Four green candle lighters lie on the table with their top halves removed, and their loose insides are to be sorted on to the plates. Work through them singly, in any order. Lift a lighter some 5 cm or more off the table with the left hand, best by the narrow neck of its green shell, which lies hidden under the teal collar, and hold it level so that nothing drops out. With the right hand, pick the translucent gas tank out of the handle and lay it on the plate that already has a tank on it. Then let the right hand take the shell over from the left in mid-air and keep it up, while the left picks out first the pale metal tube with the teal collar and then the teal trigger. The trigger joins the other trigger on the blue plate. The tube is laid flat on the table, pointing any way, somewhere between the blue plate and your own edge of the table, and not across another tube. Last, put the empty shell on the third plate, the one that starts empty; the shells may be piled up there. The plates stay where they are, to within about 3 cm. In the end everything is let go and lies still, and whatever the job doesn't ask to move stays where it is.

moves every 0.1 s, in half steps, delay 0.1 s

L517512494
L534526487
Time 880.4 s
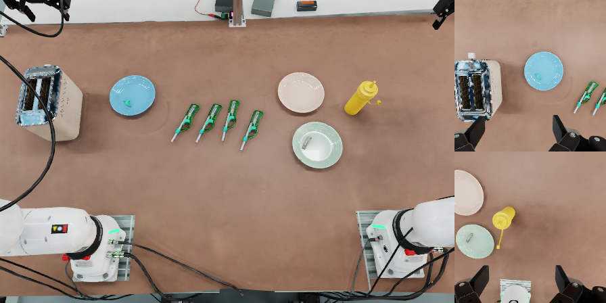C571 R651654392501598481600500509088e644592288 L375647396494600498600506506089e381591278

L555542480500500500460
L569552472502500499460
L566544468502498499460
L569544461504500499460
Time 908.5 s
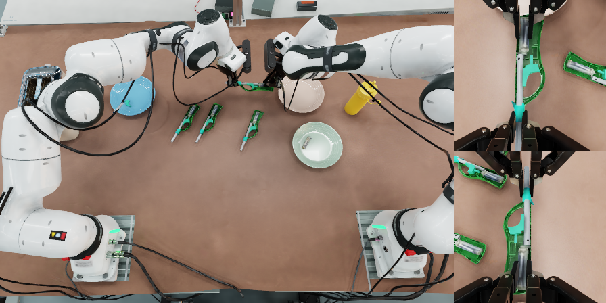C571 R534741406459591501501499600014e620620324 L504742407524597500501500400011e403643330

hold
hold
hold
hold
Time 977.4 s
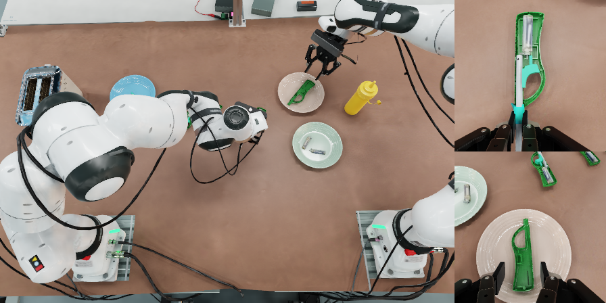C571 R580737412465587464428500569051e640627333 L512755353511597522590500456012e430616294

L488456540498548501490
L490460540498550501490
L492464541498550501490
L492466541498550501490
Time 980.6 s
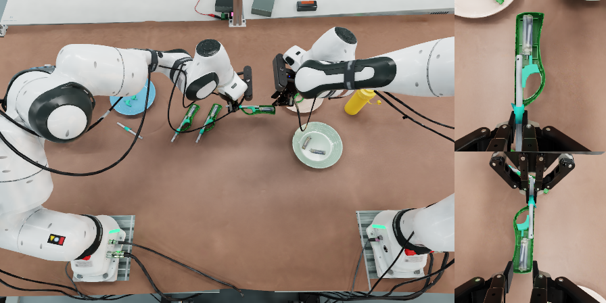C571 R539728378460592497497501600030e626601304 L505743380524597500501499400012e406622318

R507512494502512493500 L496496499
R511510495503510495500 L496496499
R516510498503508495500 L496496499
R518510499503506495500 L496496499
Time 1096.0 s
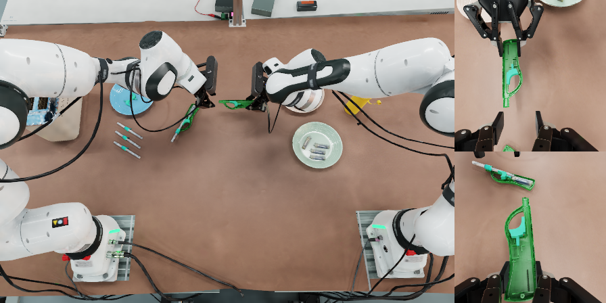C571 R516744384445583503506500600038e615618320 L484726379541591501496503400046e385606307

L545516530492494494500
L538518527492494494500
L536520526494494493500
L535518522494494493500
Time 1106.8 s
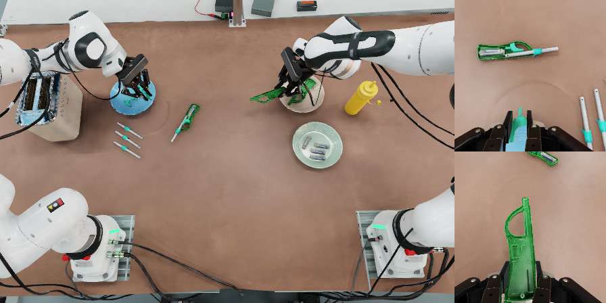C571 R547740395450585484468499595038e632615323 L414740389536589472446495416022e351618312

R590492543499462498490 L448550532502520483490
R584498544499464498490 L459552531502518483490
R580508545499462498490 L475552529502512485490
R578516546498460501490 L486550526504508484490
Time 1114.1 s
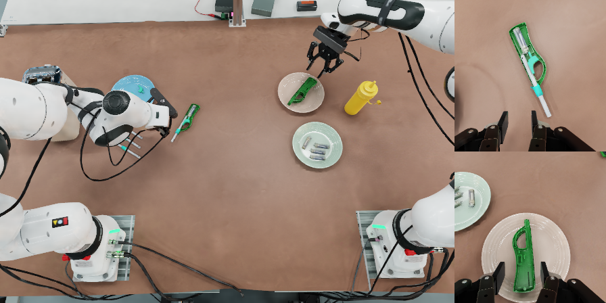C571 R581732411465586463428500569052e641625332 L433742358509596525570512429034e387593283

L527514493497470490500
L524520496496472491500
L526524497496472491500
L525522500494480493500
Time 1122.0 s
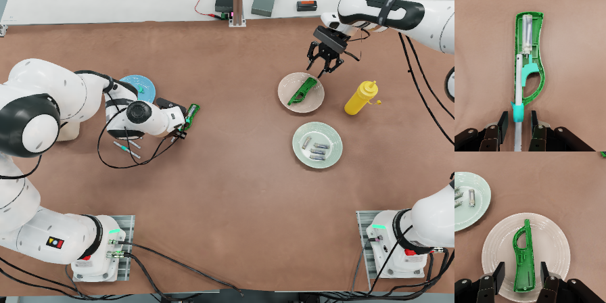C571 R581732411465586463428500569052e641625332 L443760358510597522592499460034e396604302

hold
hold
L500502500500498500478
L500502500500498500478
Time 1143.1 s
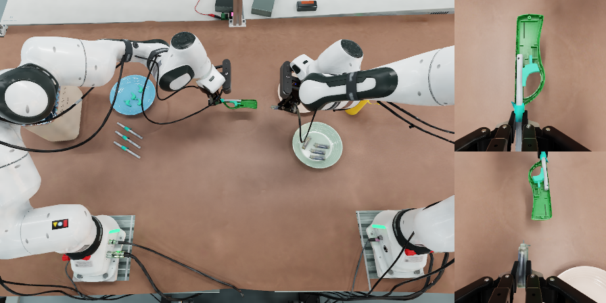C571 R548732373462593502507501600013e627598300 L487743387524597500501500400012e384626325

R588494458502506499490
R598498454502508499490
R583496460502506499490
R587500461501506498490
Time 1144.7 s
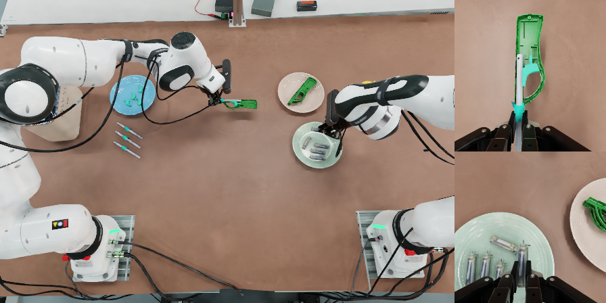C571 R587746356464593506515500599013e633593290 L487743387524597500501500400012e384626325

R520562491
R514556496
R503536505
R497518511499504504490
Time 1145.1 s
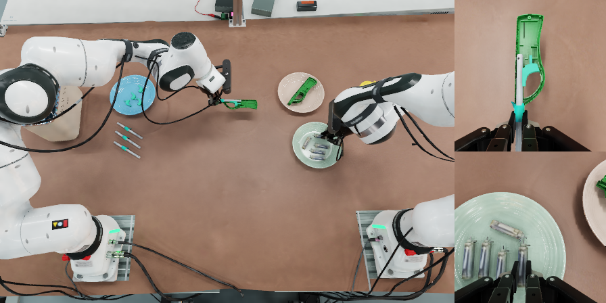C571 R591754353465594505514500599013e633596297 L487743387524597500501500400012e384626325

R495506512500504506514
R495498512502504506508
R498496509501504504508
R498496509
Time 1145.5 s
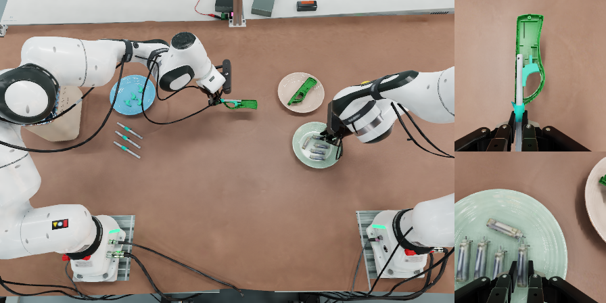C571 R591756354464593505515500599021e633597301 L487743387524597500501500400012e384626325

R500498506
R499498504
hold
hold
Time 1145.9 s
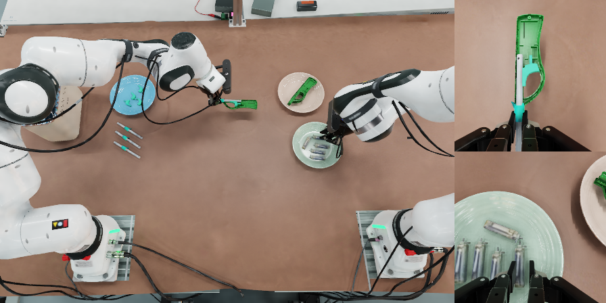C571 R591756355464593506516500599021e634597301 L487743387524597500501500400012e384626325

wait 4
R494480502
R489456505
R467428515501498502540
R447404526501498502540
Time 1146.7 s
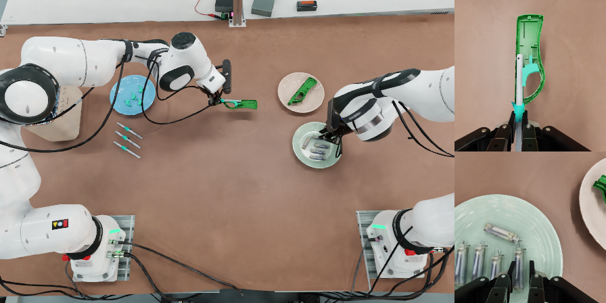C571 R589755355463593505516501599021e634597300 L487743387524597500501500400012e384626325

R434402532501498504540
R428410531503498503528
R429426529502498501516
R449450519
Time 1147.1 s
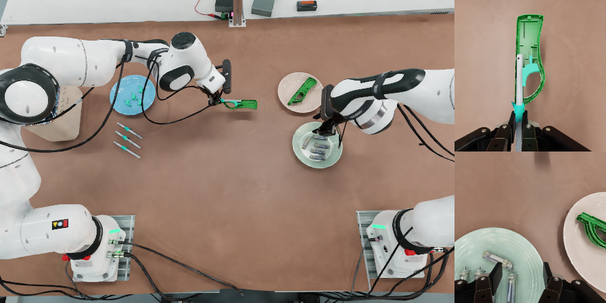C571 R579743361459591506514500599060e633594293 L487743387524597500501500400012e384626325

R445462520498498501500
R440466524499498502500
R430466533499498502500
R441474528
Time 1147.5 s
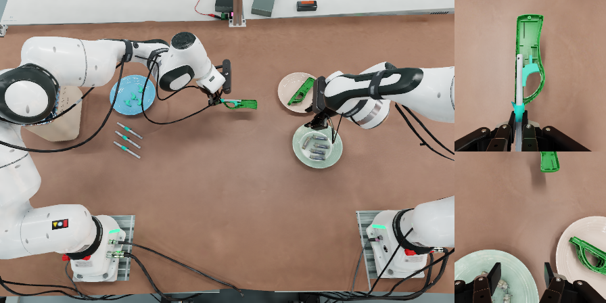C571 R570737365457590506513499599062e632593291 L487743387524597500501500400012e384626325

R433482530496498501500
R429488531497496503500
R418488536497496503500
R433492530
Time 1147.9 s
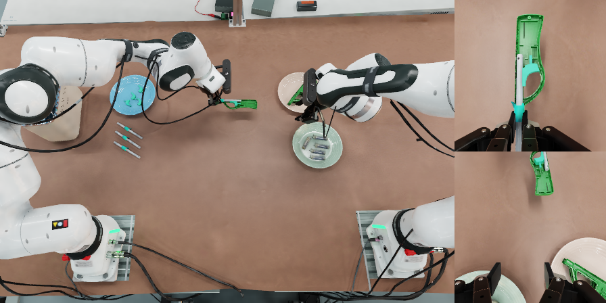C571 R560732370455589506511499599062e630595294 L487743387524597500501500400012e384626325

R428494533497498503500
R424496534
R415494539497496503500
R429498531
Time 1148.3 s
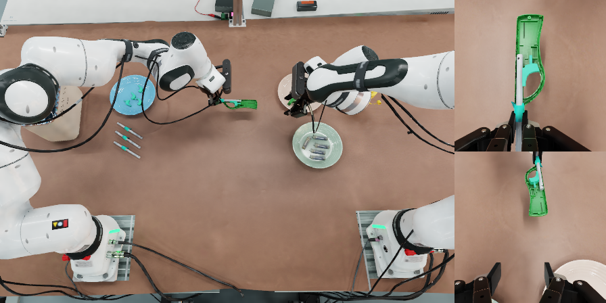C571 R549731375453588505510499600062e629597299 L487743387524597500501500400012e384626325

R425502530
R427506529498498501500
R425506528498498501500
R428504527
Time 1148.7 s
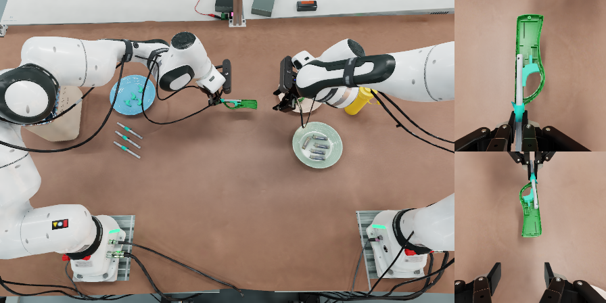C571 R539730379450587504508500600062e626601305 L487743387524597500501500400012e384626325

R449504519
R458508515499498498500
R464510512
R467510509499498498500
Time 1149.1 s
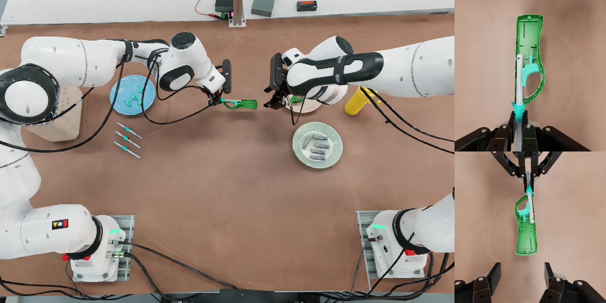C571 R531731382449586503507500600062e623605309 L487743387524597500501500400012e384626325

R467510507
R470510506
R472508505
R474508505499500498500
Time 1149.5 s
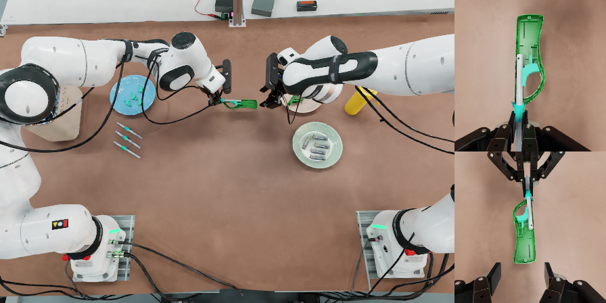C571 R528732383448585503506501600062e622607311 L487743387524597500501500400012e384626325

R474508505
R477506506
R482504503
R486502502
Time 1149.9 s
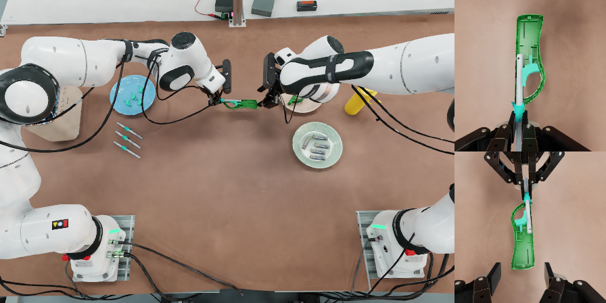C571 R525733384447585502506501600062e621609313 L487743387524597500501500400012e384626325

R489500499
R491500498
R491500498
R493500498
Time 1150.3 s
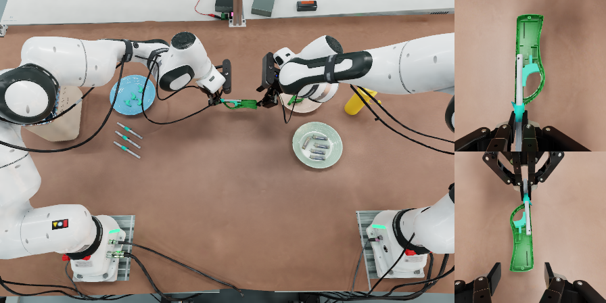C571 R524733384447585502506501600062e620609313 L487743387524597500501500400012e384626325

R496500499
hold
hold
hold
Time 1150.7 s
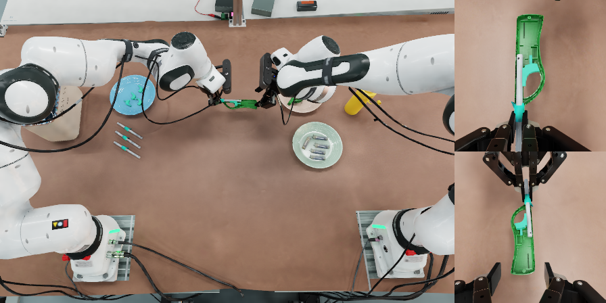C571 R523733384448586502506501600062e620609313 L487743387524597500501500400012e384626325

hold
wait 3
R487516497
R477530498501502502500
R470536497
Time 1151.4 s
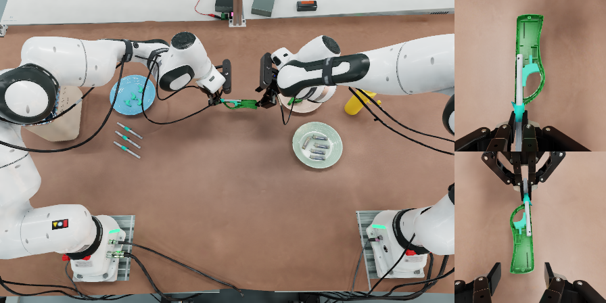C571 R524734384449586502506501600062e619610313 L487743387524597500501500400012e384626325

R467540500
R467538500
R472530503
R476524504
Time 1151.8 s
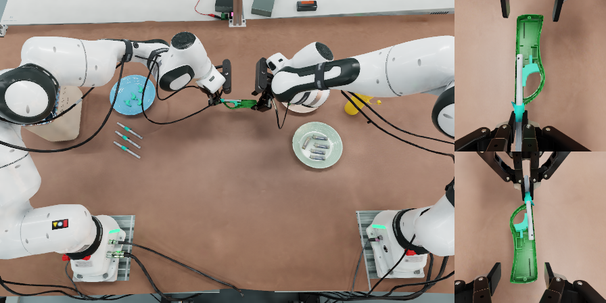C571 R520739383448586503507501600062e617613316 L487743387524597500501500400012e384626325

R483518505
R485516506
R487516505
R486516504
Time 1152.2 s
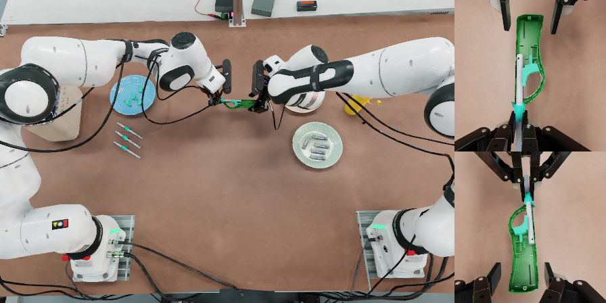C571 R517742383448585503507501600062e615615318 L487743387524597500501500400012e384626325

R488516503
R490512503
R493508504
R495504503
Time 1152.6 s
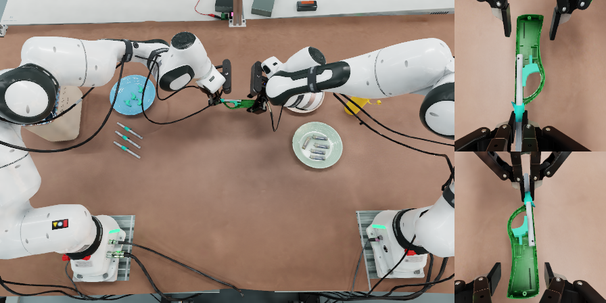C571 R516744383448585503507501600062e615617319 L487743387524597500501500400012e384626325

R497502503
hold
hold
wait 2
R501502502501500502476
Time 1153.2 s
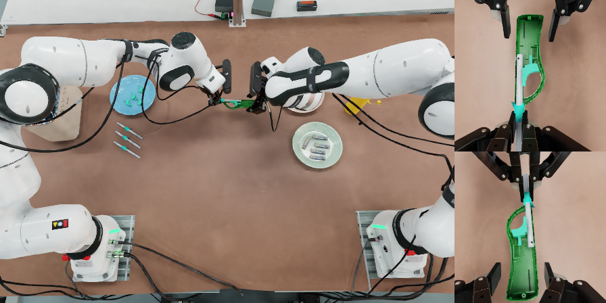C571 R516744384448585503507501600062e614617319 L487743387524597500501500400012e384626325

R501500502501500502476
R501500502501500502476
R500498500501500502491
hold
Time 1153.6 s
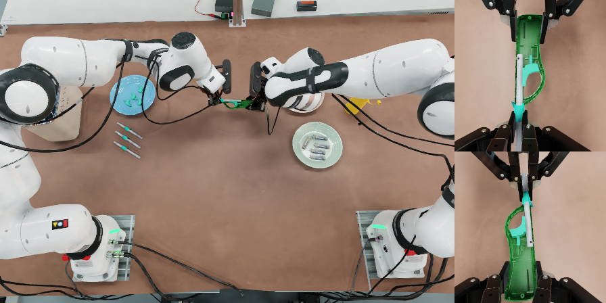C571 R516744384448585504507500600038e614617319 L487743387524597500501500400012e384626325

hold
hold
hold
hold
hold
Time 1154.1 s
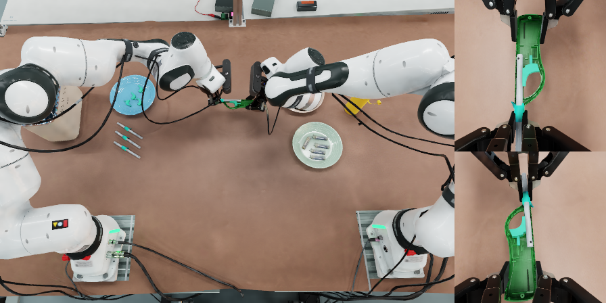C571 R516744384447585504507500600038e614618319 L487743387524597501501500400012e384626325

hold
R501500498500498500462
R501500498500498500462
R501500496500500500462
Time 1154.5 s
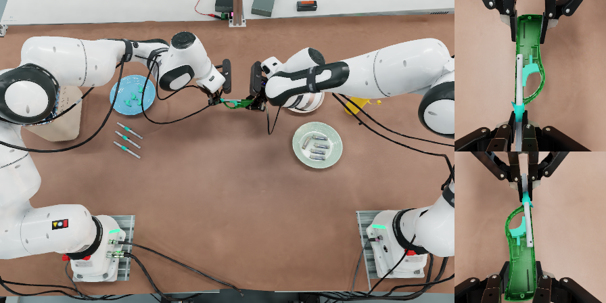C571 R516744384447585504507500600038e615618319 L487743387524597501501500400012e384626325

hold
hold
hold
hold
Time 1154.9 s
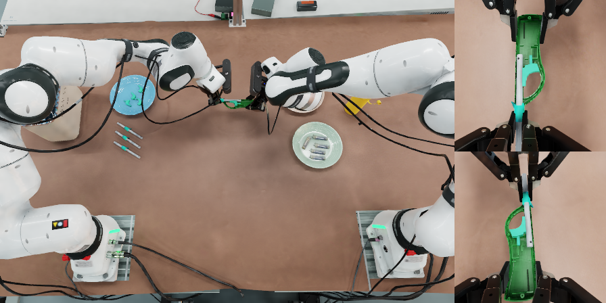C571 R516744384447585504507500600038e615618319 L487743387524597500501500400012e384626325

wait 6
L500500500499500498518
L500500500499500498518
L500500500499500498518
L500500500499500498512
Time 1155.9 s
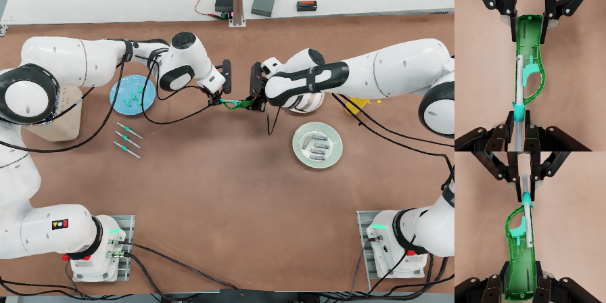C571 R515744384447585504507500600038e615618319 L487743387524597500501500400024e384626325

R503498503
R503498505
R503498505
R503498505 L500500500
R503498503
R503498503
hold
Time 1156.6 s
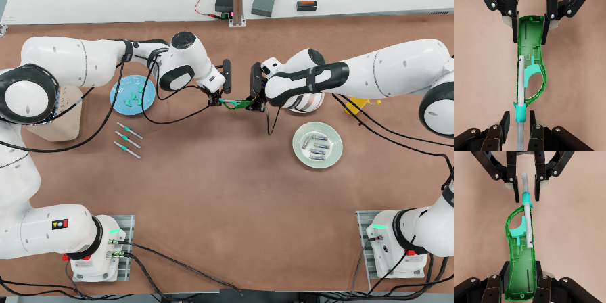C571 R516744384447585504507500600038e615617319 L487743387524597501501500400030e384626325

L493498498499500502500
L487498497
L483496496499498504500
L481496497500498506500
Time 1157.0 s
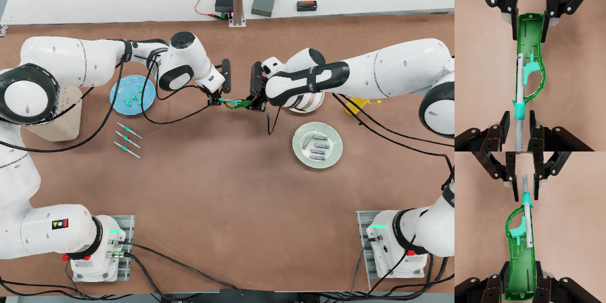C571 R516744384447585504507500600038e615617319 L486743387524597500502500400030e384626325

L478494495500498506500
L476490494500498508500
L474490494501498510500
L476488494501498510500
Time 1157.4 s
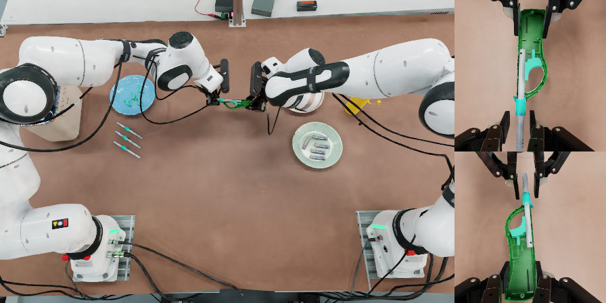C571 R516744384447585504507500600038e615617319 L484743387524597500502500400030e383626325

L480490495500498508500
L484490494500498508500
L486492495500498506500
L486492495500498506500
